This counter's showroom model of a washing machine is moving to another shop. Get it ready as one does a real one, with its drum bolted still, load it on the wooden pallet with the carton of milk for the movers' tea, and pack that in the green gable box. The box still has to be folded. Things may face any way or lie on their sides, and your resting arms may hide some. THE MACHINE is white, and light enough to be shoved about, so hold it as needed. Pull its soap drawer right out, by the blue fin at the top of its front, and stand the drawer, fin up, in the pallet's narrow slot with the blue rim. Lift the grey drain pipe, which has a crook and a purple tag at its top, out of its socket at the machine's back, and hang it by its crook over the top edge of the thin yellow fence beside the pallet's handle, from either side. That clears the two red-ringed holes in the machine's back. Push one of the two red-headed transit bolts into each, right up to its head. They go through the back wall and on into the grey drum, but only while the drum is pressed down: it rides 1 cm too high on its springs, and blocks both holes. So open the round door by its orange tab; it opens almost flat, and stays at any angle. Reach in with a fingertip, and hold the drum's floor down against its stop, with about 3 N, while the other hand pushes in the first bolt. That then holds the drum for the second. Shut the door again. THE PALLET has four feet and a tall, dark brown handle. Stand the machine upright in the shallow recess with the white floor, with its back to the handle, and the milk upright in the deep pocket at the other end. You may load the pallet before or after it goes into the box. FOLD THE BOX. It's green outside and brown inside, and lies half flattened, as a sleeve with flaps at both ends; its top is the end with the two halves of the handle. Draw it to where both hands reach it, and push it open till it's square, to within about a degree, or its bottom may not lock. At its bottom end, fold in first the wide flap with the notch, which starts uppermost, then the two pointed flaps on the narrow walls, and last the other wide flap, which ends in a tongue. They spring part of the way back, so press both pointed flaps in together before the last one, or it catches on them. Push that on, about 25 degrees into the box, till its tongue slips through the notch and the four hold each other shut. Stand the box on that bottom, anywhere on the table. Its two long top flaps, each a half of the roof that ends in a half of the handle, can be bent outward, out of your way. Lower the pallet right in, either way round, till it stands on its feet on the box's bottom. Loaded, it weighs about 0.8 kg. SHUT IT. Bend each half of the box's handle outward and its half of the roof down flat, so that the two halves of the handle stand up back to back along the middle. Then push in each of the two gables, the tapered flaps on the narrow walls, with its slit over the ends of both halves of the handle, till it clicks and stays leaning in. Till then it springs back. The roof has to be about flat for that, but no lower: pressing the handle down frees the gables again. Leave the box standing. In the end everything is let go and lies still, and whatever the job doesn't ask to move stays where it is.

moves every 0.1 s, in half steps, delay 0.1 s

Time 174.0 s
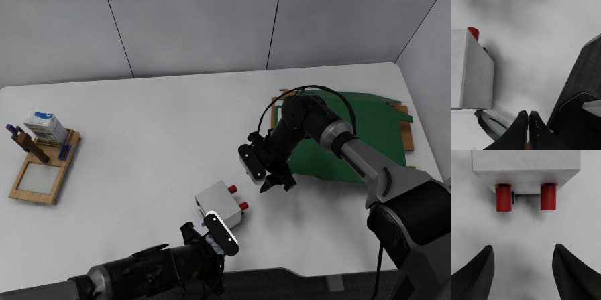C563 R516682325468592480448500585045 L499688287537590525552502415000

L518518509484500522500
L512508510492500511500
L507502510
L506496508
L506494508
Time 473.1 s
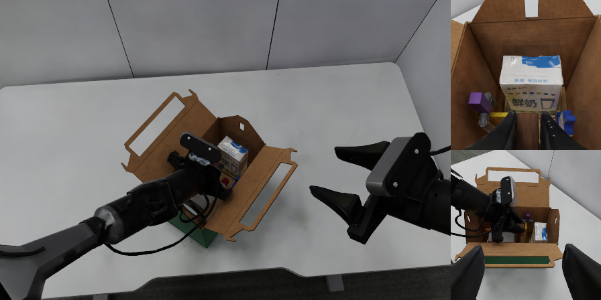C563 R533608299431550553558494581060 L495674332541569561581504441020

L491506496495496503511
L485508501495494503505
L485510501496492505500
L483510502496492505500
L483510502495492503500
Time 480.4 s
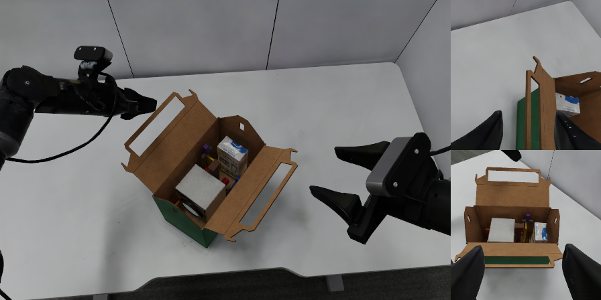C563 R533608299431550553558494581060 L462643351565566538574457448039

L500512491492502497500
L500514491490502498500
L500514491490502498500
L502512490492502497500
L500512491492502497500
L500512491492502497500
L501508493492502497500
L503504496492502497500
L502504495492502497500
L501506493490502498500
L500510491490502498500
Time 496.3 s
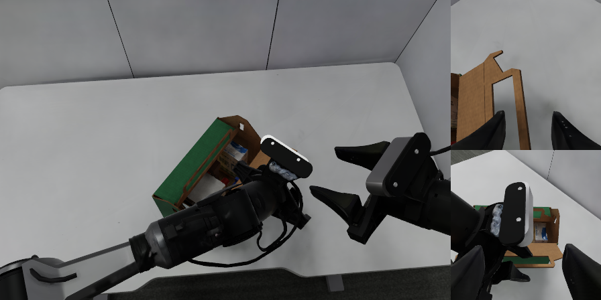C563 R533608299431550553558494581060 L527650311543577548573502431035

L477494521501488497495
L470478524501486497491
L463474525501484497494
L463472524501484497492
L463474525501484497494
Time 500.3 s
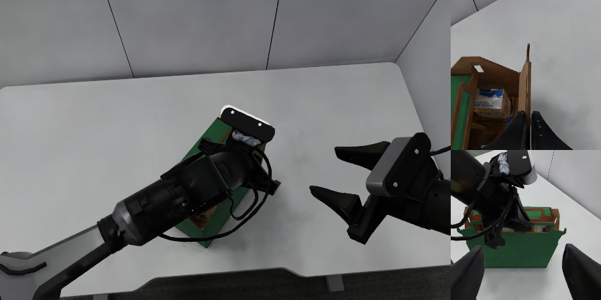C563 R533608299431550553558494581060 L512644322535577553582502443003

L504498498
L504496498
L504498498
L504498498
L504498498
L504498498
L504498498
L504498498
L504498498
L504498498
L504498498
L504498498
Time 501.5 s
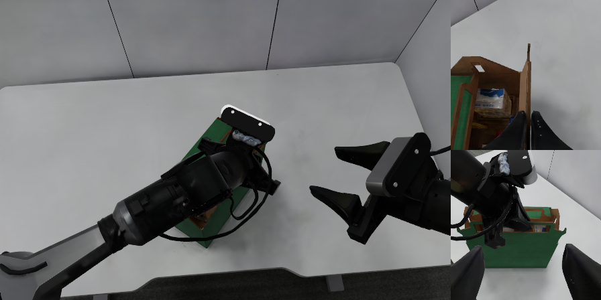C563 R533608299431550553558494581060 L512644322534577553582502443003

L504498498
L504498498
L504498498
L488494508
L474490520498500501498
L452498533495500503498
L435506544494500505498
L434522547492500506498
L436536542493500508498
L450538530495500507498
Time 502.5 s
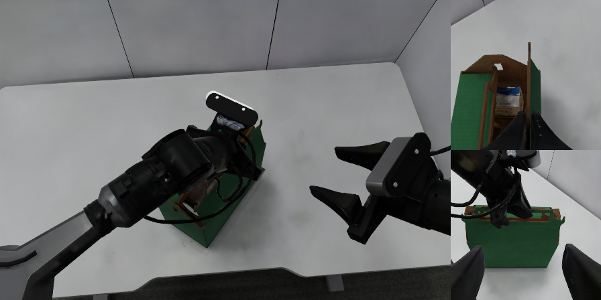C563 R533608299431550553558494581060 L504645328534580549582500443003

L459540521495500507498
L471532514496500506498
L478526509496500506498
L481520507498500505498
L483520506
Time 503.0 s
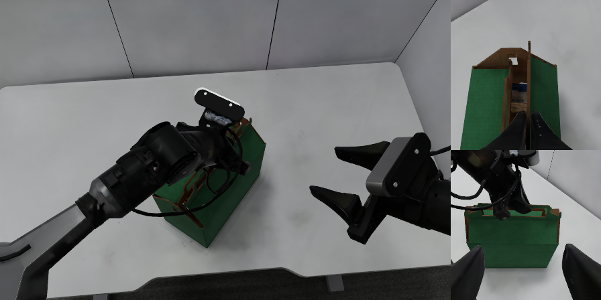C563 R533608299431550553558494581060 L501647330533581548582500443003

L484520508
L484520508
L484520508
L484520508
L484520508
L484520508
L484518508
L484520508
L488516506
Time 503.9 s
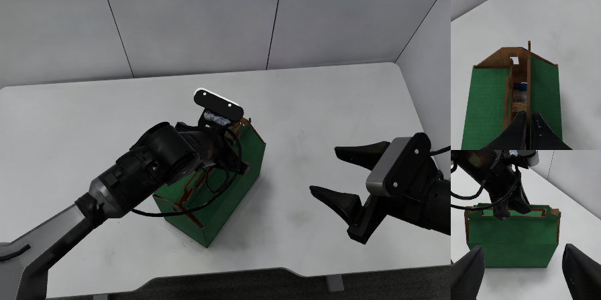C563 R533608299431550553558494581060 L500648330533581548582501443003

L487514505
L487514505
L488514504
L488514504
L488514504
L488514504
L488514504
L488514504
L490512503
L492508502
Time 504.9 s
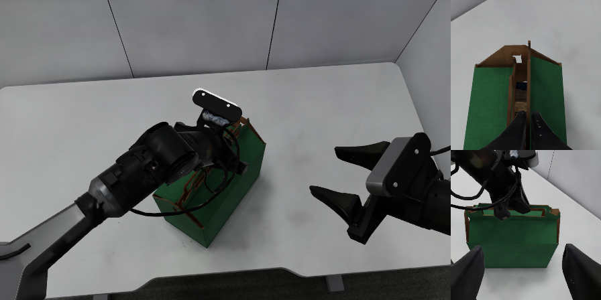C563 R533608299431550553558494581060 L499649331533581548582501443003

L496504500
L496502500
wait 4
L498502501498500501532
L498502501498500501532
L502500499500500500522
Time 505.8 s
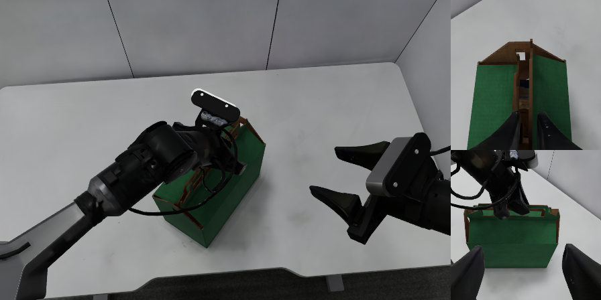C563 R533608299431550553558494581060 L498650331531582548582502443021

L508498498
L510498497
L508498498
L508498498
L502522499496500500500
L496544502490500503500
L500538500490500503500
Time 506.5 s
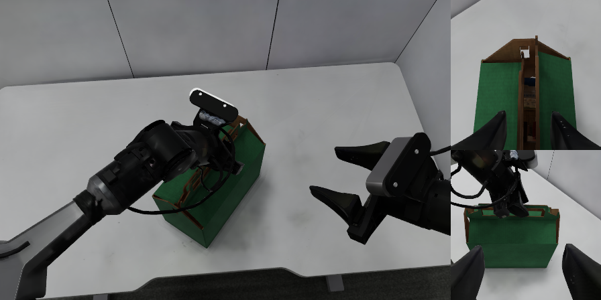C563 R533608299431550553558494581060 L497651331530583547582503442033

L504542503492498502500
L505542502494498501500
L507544501492500502500
L509544500494500501486
L512534501496500497486
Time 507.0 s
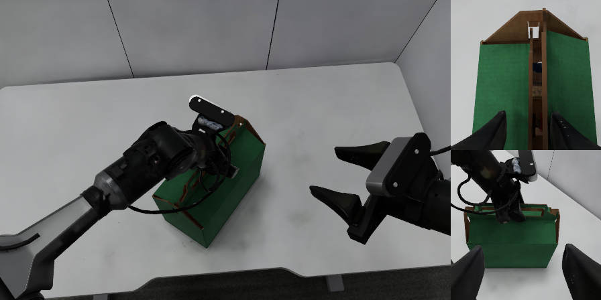C563 R533608299431550553558494581060 L494659331526587542582503442030

L512530501500500496492
L512526501
L512526501500498496493
L513524500498498496494
L512524501
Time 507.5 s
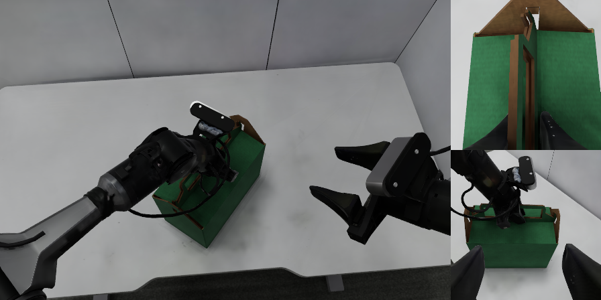C563 R533608299431550553558494581060 L494664332527587542581503442015

L511522499
L511518499
L511516499
L511514499
L511514499
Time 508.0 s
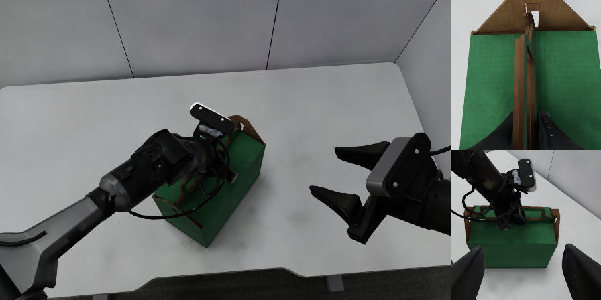C563 R533608299431550553558494581060 L495665332527587542581503442015

L508512498
L506508499
L504504498
L504502498
L504500498
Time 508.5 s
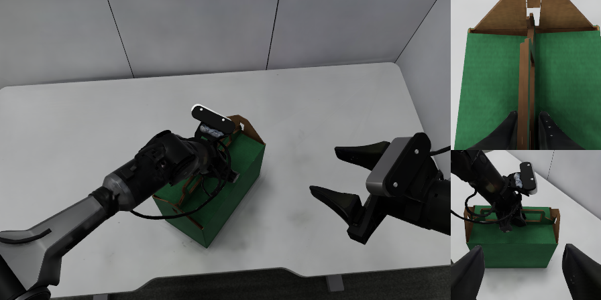C563 R533608299431550553558494581060 L495667332527587542582502443015

L504500498
L504500498
L504500498
L504500498
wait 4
L504500498500502500486
L502500499500502500486
hold
hold
hold
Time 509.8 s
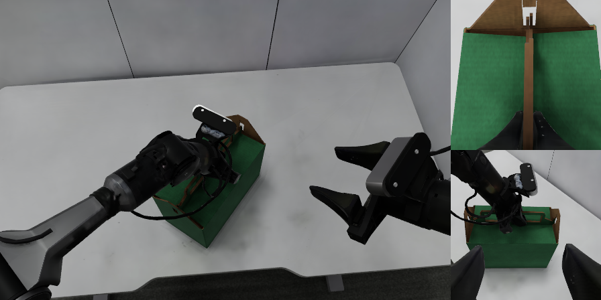C563 R533608299431550553558494581060 L496667332528587541582501443005

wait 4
R507512523496516500500
R517524547488532499500
R530536581489552501500
R539546603493564504500
R539554617502564504506
R537556618511558499506
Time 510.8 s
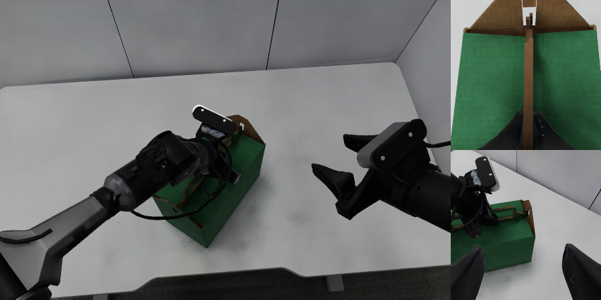C563 R538615312451552570581498559063 L496667332528587541582501443005

R530554613522546495510
R523552607529538492507
R507550602534520492510
R491548597534506492507
R475550591531490491509
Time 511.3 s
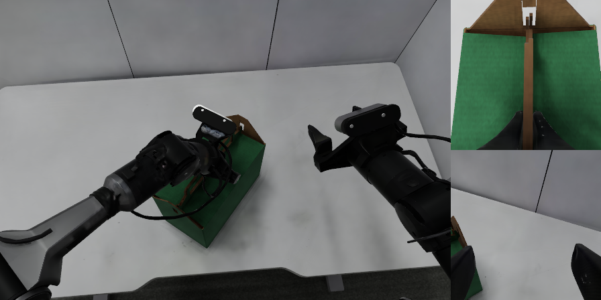C563 R542627333472540587592486536078 L496667332528587541582501443005

R466552587526482494506
R461554583524476494509
R457552578523472497507
R451554572520464503510
R448554565515458508507
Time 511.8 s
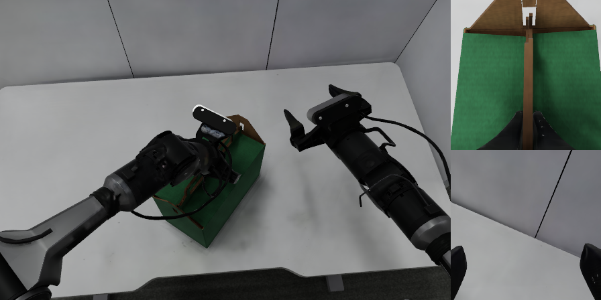C563 R536639351461527588586477546092 L496667332528587541582501443005

R441556548501450515507
R436556537492442520500
R436548524480440523500
R439546513472438525500
R443530511476456519500
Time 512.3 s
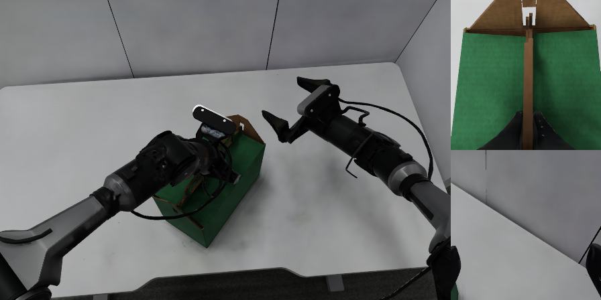C563 R526651360432524569569489572098 L496667332528587541582501442005

R444518513483474511500
R454506515493488504500
R460500514496494502500
R476502510
R490506507
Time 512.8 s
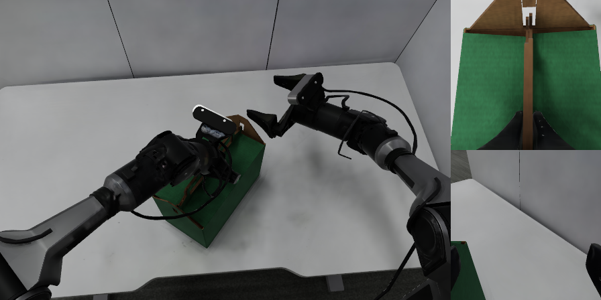C563 R517653362420524555557500582098 L496667332528587541582501442005

R496508505
R497508504
R498506505
R498506505
R497506504
R498508505
R497508504
R497506504
R497506504
R497506504
R497506504
R494506496
R490506489
R487504484
R487502480
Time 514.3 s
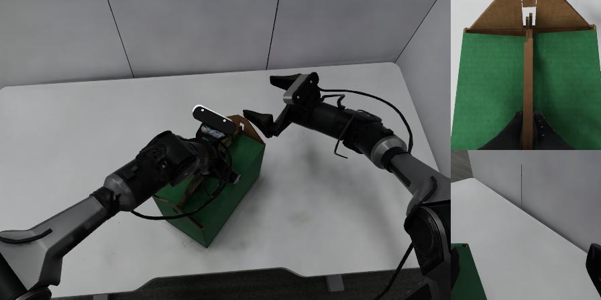C563 R516654362420525555557501582098 L496667332528587541582501442005

R486498478
R488496477
R488498477
R489498479
R491498482
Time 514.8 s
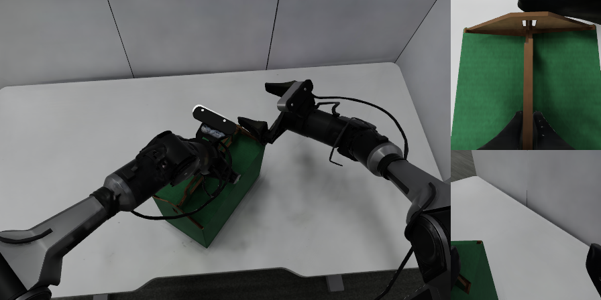C563 R513655358420526555557502582098 L496667332528587541582501442005

R492500484
R491502482
R492502484
R495500487
R494500488
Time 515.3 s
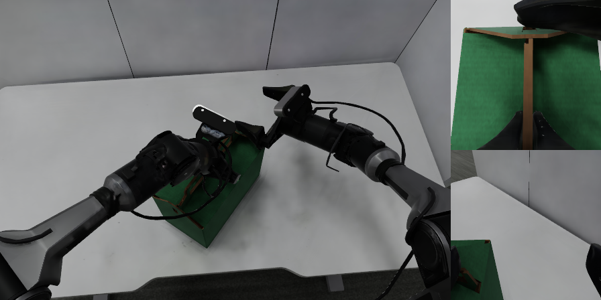C563 R512655356421525556558501581098 L496667332528587541582501442005

R495500489
R495502489
R495502489
R495502489
R495502489
R495502489
R495502489
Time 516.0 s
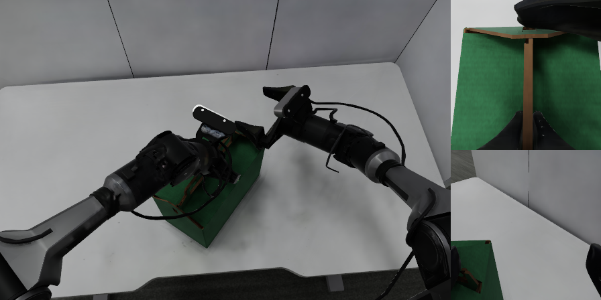C563 R512655356421525556558501581098 L496667332528587541582501442005

R495502491
R496502493
R495504496
R495504496
R495504496
R495504496
R495504496
R495504496
R497504495
R495502496
R496502497
R498502496
R505500509
R514498522
R532492533
R549490543
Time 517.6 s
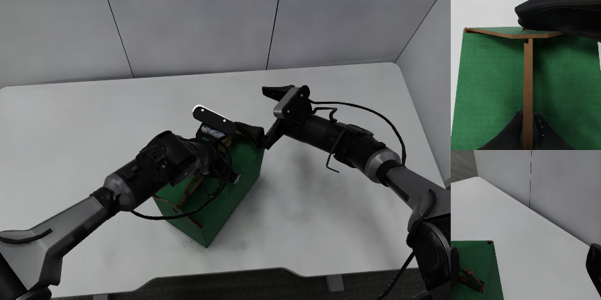C563 R512655356420526554556499583099 L496667332528587541582501442005

R582494512
R605496473
R586480431506506508500
R558458406515510512500
R520430398527514518500
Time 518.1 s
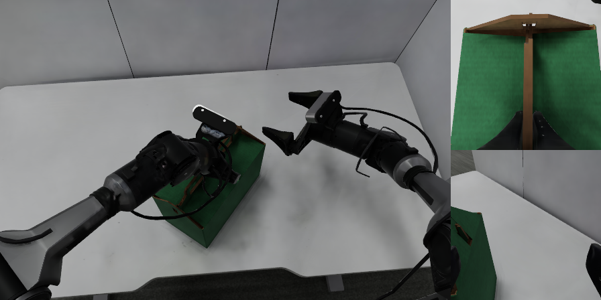C563 R527655351421525555558501582099 L496667332528587541582501442005

R502410402533520526500
R488402405536522531500
R480402403535520534500
R474422410527514531500
R473442420519510528500
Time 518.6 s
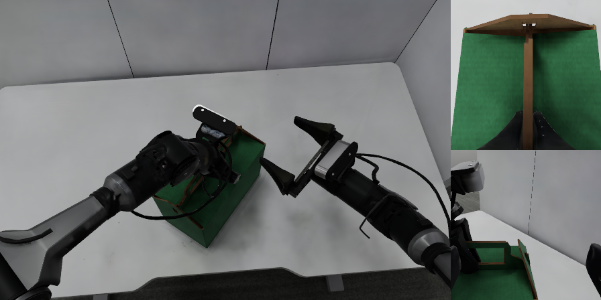C563 R522638324424496565565494576099 L496667332528587541582501442005

R472466431511506521500
R471480438505504515500
R467488445501500511500
R465492448498498510500
R461494450496496506500
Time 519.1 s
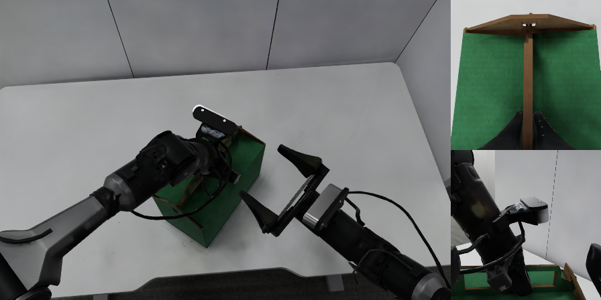C563 R512635308423486562563496578099 L496667332528587541582501442005

R460492453496494505500
R454492454493494504500
R450494454492494502500
R442500456487494497500
R432510458485496492500
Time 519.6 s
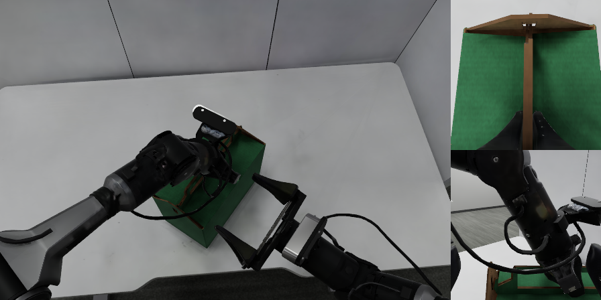C563 R503635295418487556556499583099 L496667332528587541582501442005

R417536457479498481500
R408558457475500472500
R400574459474506466500
R397580460476508465500
R404566479480510470500
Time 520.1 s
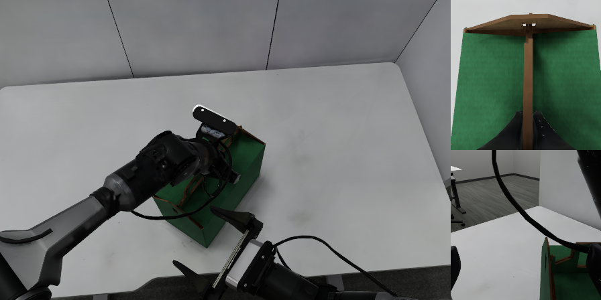C563 R484645284416509553553502585099 L496667332528587541582501442005

R412554495484508477500
R425528520489506488500
R435510535495504496500
R453496540
R464492539
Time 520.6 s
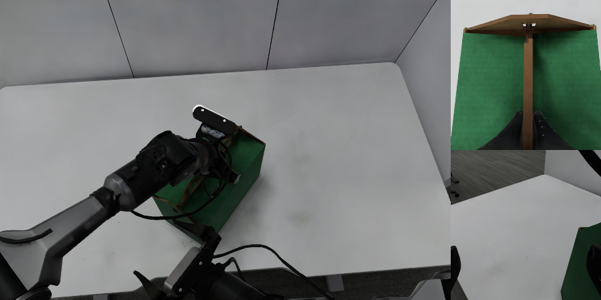C563 R468654283420525554556500583099 L496667332528587541582501442005

R478492527
R485492519
R492494515
R494492514
R494492514
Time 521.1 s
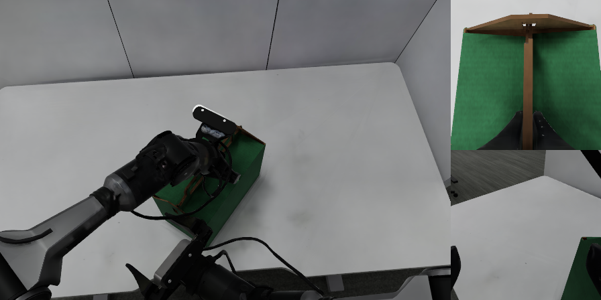C563 R465654285420526554556500583099 L496667332528587541582501442005

R494494514
R494492514
R494492514
R494492514
R494494514
R494492514
R494492514
R494494514
R495494512
R496496506
R497496508
R496496511
R497496513497504504500
R497496513497504504500
R497496513
R497496513
R497496513
R496496511
R497496508
R497494508
R497494508
R497494508
R497494508
R497494508
R497494508
R497494508
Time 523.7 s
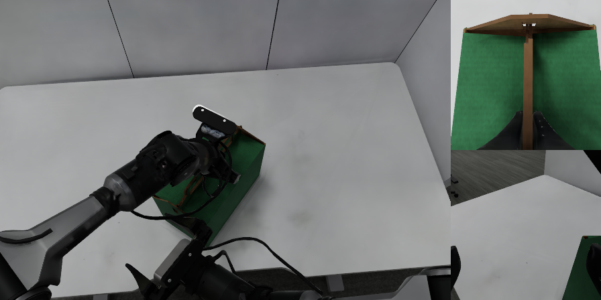C563 R465655285420526554556501583099 L496667332528587541582501442005

R498496505
hold
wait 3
R501496511
R505494518
R508494521
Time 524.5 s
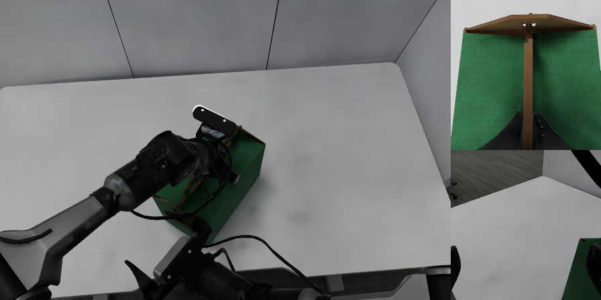C563 R465654287420525555557501582099 L496667332528587541582501442005

R510496520
R513498516
R517498516
R515500508
R515504508
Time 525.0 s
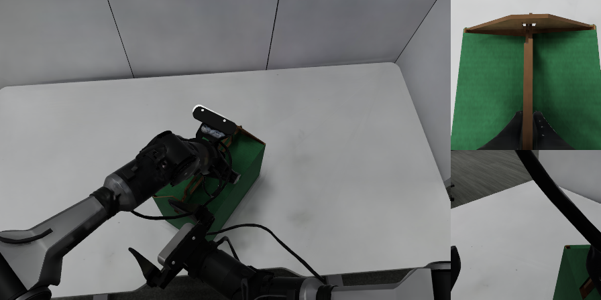C563 R467653292420524555557501582099 L496667332528587541582501442005

R515504508
R515506508
R515506508
R515508508
R515508508
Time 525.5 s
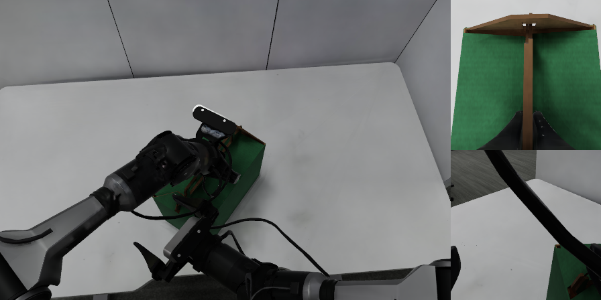C563 R468654295420524555557501582099 L496667332528587541582501442005

R512508505
R510504502
R509506500
R511506499
R511506499
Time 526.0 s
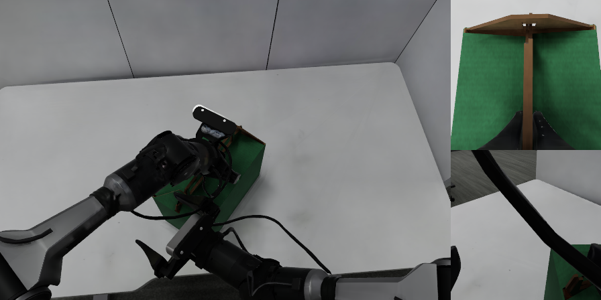C563 R468654295420524555556501583099 L496667332528587541582501442005

R511506499
R511506499
R511508499
R507506501
R504506500
R504506500
R504506500
R504506500
R504506500
R503506501
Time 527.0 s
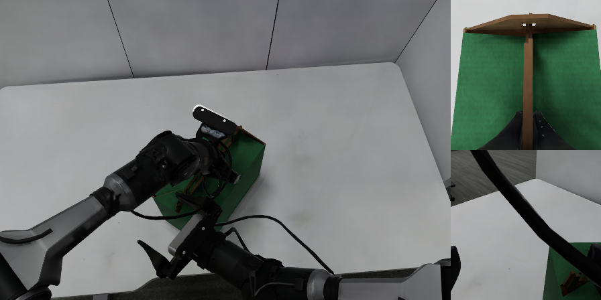C563 R469654295420524555556501583099 L496667332528587541582501442005

R503506501
R503504501
R503504501
R501506502
R501504502
R501504502
R501504502
R501504502
R501504502
R495502489
R486498478
R479494459
R475488446
R508486431
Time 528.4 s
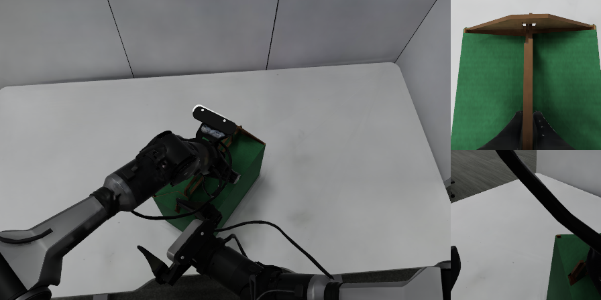C563 R469655291421527554557503582099 L496667332528587541582501442005

R545484425504500503500
R562466464494496505500
R563444504486492507500
R559430533482490509500
R557430536483486506500
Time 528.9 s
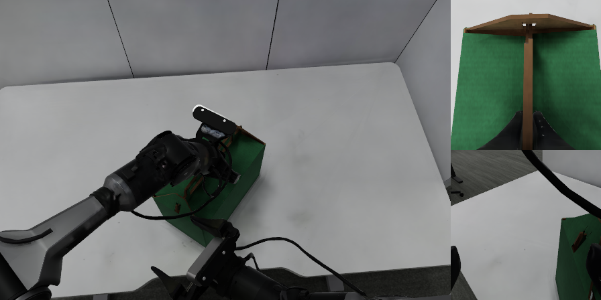C563 R478650285419529551556510583099 L496667332528587541582501442005

R558434535490486503491
R559434533496486500491
R558430531502486499488
R557426529504488500492
R560428526506490499490
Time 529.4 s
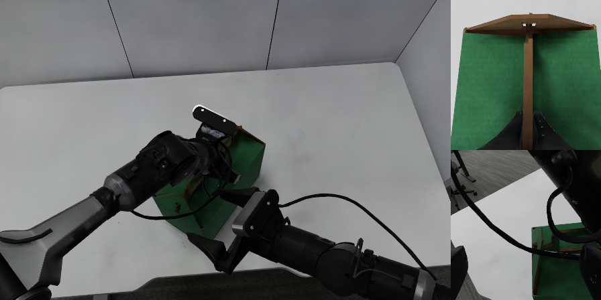C563 R494637295416532543550520584084 L496667332528587541582501442005

R563430522510490497493
R566432520511492495490
R567430517513494491493
R570430514513496486491
R572432513516498483493
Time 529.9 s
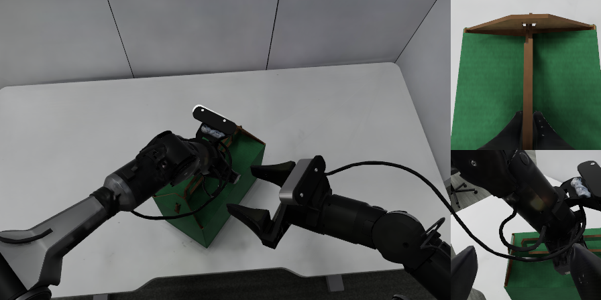C563 R509625301416534543549514586069 L496667332528587541582501442005

R577434510513500478491
R578434508512500476494
R576438504511502472500
R574442500508502471500
R558454500506502477500
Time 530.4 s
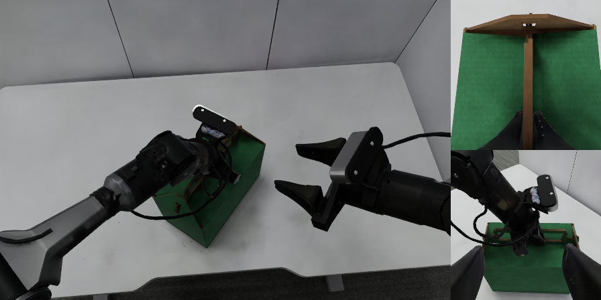C563 R524614304423543547553502585060 L496667332528587541582501442005

R544466498503502480500
R522480500503500487500
R511490504503498492500
R503494505
R499494507
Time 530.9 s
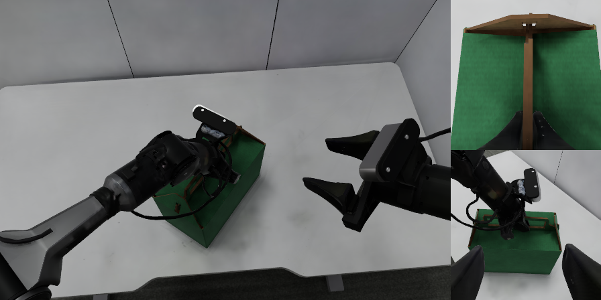C563 R531608302428550549554496584060 L496667332528587541582501442005

R498494505
R498494505
R498494505
R498494505
R498494505
R498494505
R498494505
R498494505
R497496504
R497496504
R497496504
R497496504
R497496504
R499496503
